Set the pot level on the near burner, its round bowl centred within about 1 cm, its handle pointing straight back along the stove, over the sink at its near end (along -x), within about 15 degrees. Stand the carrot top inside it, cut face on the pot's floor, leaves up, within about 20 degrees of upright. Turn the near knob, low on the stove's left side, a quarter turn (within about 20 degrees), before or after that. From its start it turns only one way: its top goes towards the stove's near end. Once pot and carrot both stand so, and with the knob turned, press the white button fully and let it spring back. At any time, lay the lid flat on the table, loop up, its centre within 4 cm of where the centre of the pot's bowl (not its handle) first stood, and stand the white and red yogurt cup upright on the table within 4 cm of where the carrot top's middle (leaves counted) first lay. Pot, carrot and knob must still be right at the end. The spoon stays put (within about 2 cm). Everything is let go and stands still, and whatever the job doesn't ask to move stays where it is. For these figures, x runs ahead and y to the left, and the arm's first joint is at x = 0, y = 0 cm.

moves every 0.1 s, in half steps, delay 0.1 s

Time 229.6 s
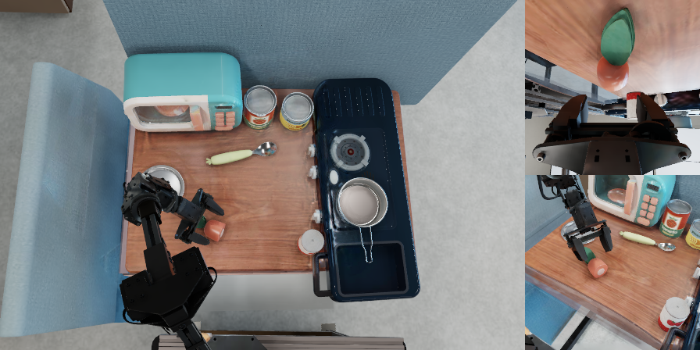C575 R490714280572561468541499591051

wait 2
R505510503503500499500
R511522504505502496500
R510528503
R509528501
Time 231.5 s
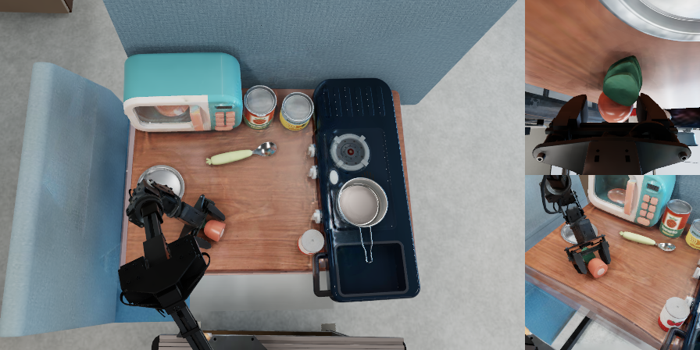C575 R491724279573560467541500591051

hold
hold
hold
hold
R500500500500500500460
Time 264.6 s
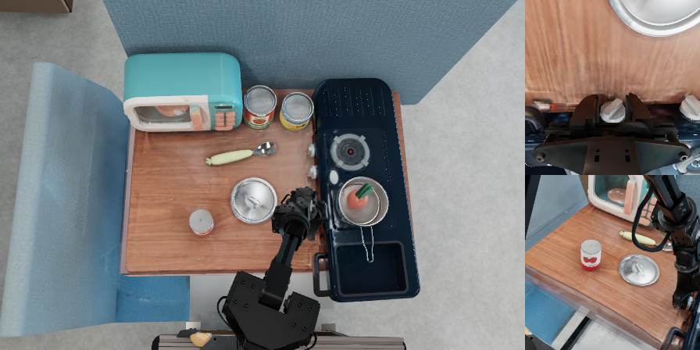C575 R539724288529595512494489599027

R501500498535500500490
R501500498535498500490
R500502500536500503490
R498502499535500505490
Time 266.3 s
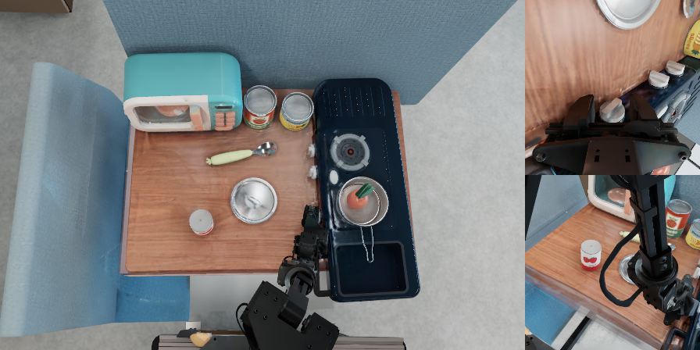C575 R539724288525571566496432573037

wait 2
R490490494498498499500
R479476488
R486466501493508503500
R495456523491516504500
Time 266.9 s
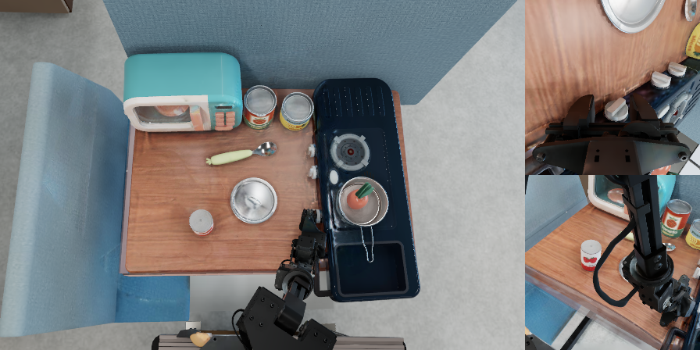C575 R537723284525575562499437577037

R499454537486516503500
R500452542482516506500
R499458544479516511500
R499464541479514515500
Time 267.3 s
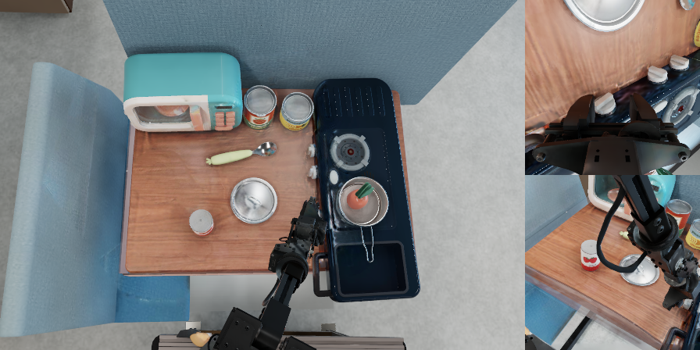C575 R538716289527586543517451586037

R506466541482512517500
R515470537483514520500
R521476536480516518500
R523480535477518514500
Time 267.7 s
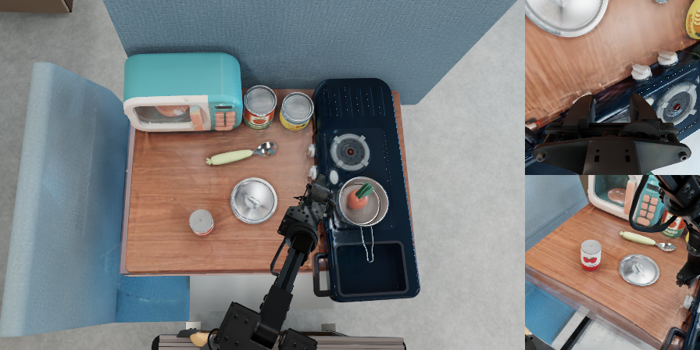C575 R539711296518595527529469590037

R529486536479522515500
R530490539481522516500
R521494524489514510500
R518496520491510506500
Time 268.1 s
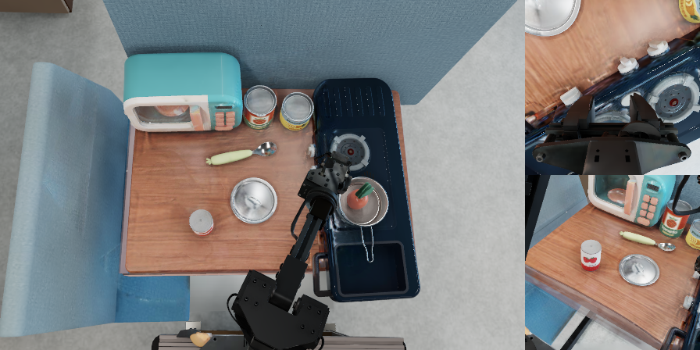C575 R544709302512599511543485589037

R518494520488512509500
R522496522490512508500
R518498516491510506500
R512502512495506504500
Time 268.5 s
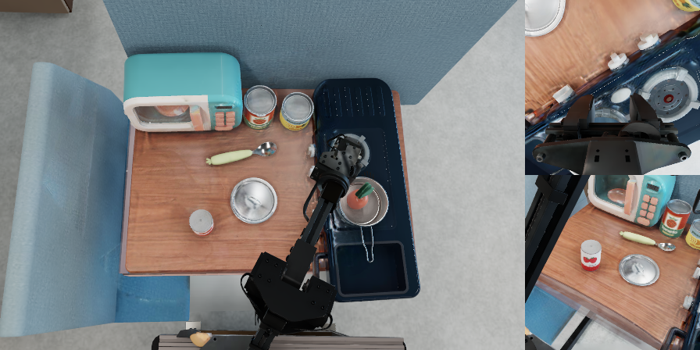C575 R548709306507600501550496587037

R505508510498504503500
R505508508498506503500
R506508509498506503500
R506508509497504505500
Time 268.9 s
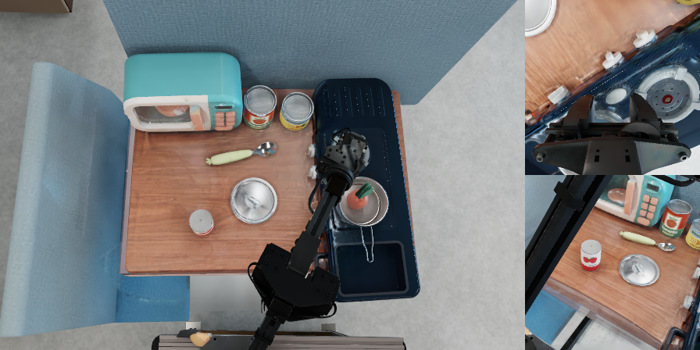C575 R549711307505600498552499586037

R506504506
R502500504
R501496503
R501494503
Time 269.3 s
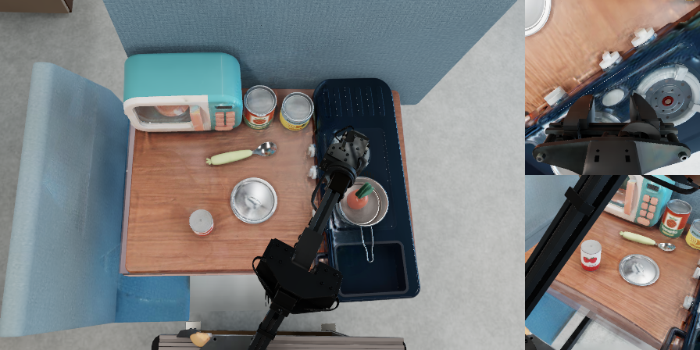C575 R549713307504600496552501585037

R499494502
R501494503
R501494503
R499494502
hold
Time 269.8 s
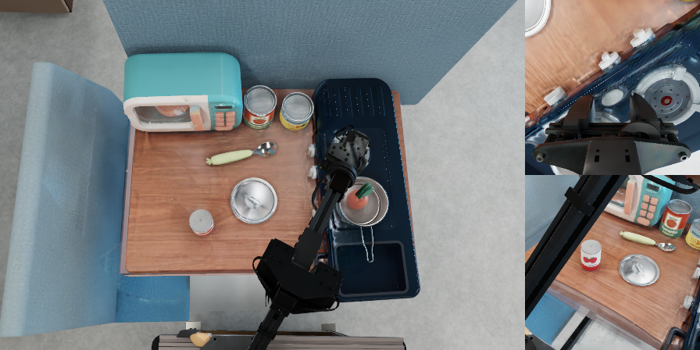C575 R549712307503600497553501585037

hold
R500500500500500500463
R500500500500500500463
R500500500500500500479
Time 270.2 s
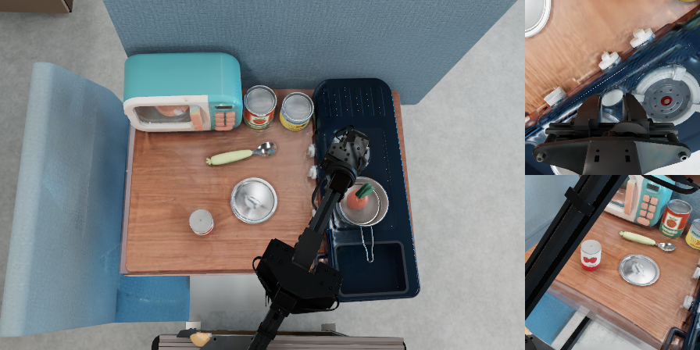C575 R549712307503600497553501585001

hold
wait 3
R496514500
R491526499500498500500
R491522499
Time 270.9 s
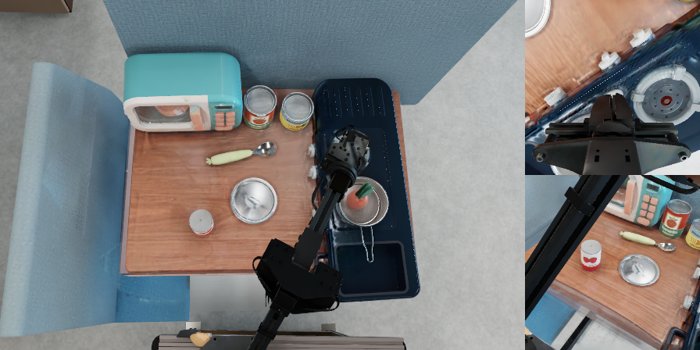C575 R550713308504600498553499585000

R493524500
R493528500
R496526500
R494518499
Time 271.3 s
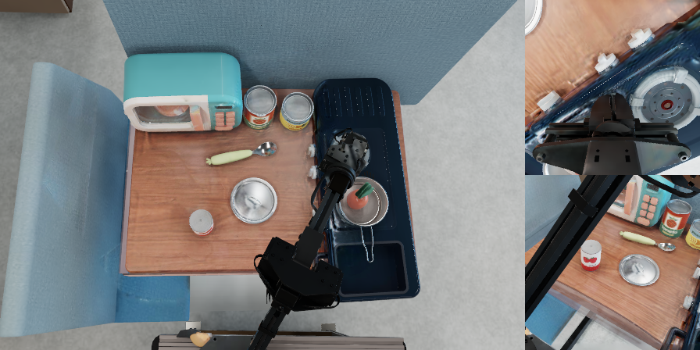C575 R550716308504600498553500585000

R496516500
R496518500
R494522499
R494526499
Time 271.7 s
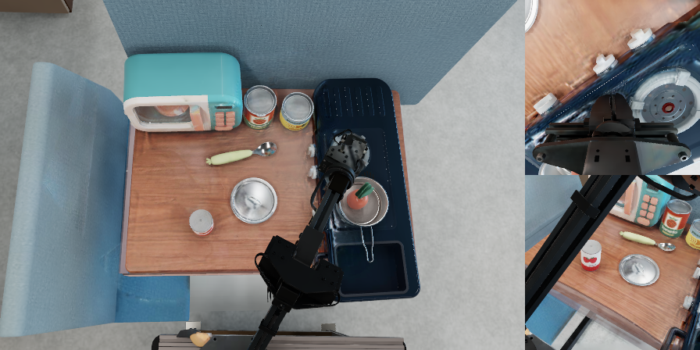C575 R550717308505600499553498585000

R492522498
R492518498
R492518498
R492518498
R493518496
R492518498
R495516497
R495514497
R503486502500502500540
R511458504504504498540
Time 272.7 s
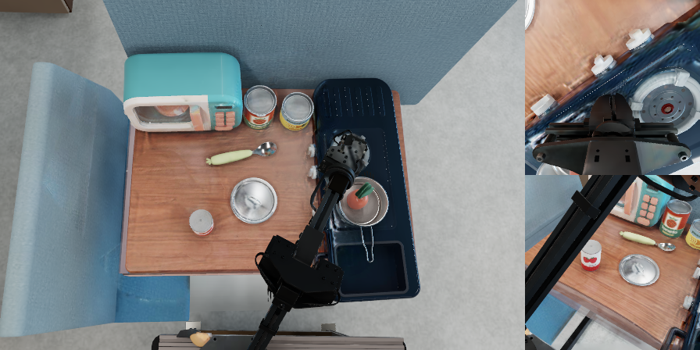C575 R550717309505600500554497584011

R503438507504500498540
R491424511507496497521
R479418511509496494508
R466410505507496492500
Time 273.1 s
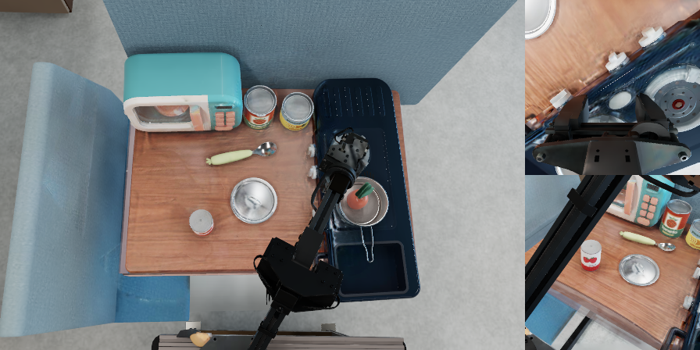C575 R548709307504600497554500584051

R445434497
R437454500
R441466497
R466474498
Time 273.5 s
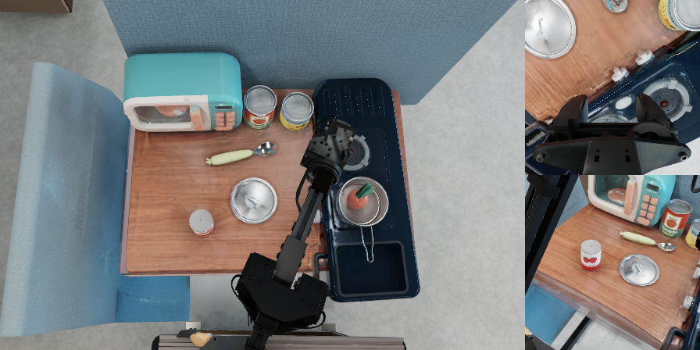C575 R537700308504600499554499584051

R476476497
R473478495
R472478497
R472478500
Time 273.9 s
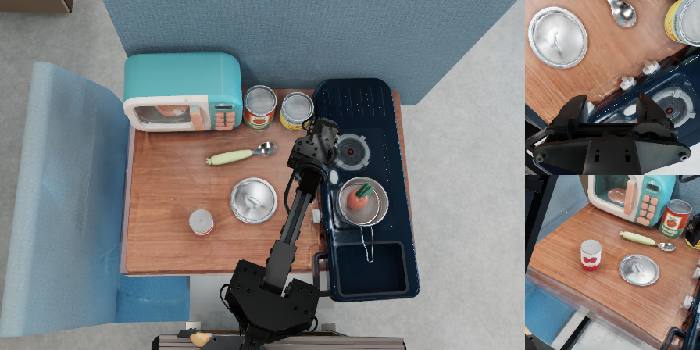C575 R532698308504600499554499584051

R480480498
R485482498
R485482498
R483484497
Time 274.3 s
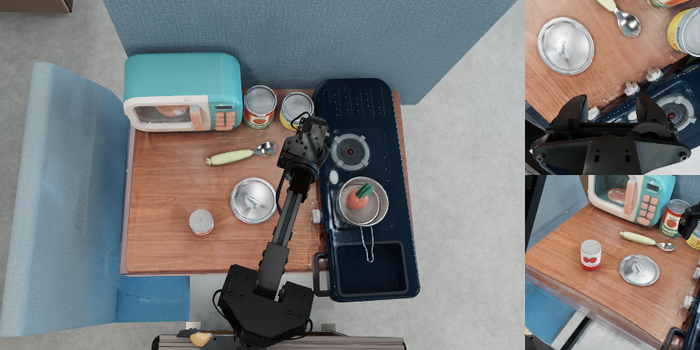C575 R529697307504600499554499584051

R483482497
R489484498
R497488498
R498488499
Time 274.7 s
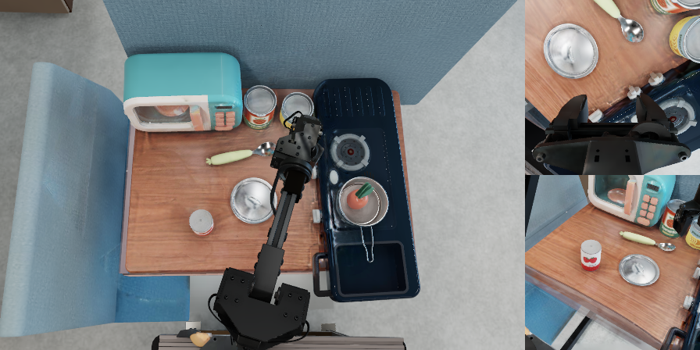C575 R527696307504600499553499585051

R499488497
R499488497
R499488497
R500492500
R500496500
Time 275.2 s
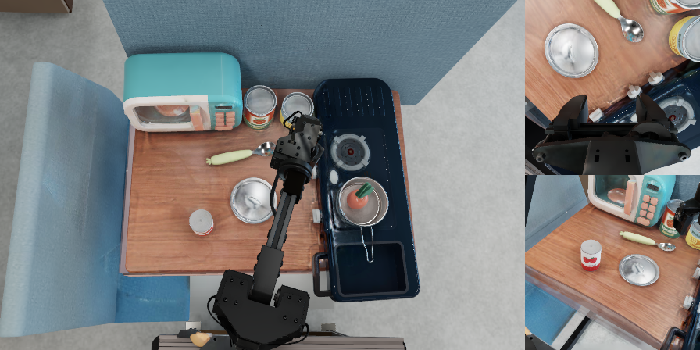C575 R527695307504600499553498585051

hold
hold
hold
hold
